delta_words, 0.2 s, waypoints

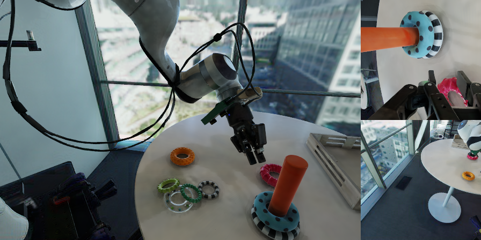R 219 347 404, 27 68 -68, -28 74 62, 35. Camera 432, 0 47 88, 100 0 0

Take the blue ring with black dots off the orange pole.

R left 23 up 11 near 38 tipnear 1 ccw 1 tipright 2 open 7
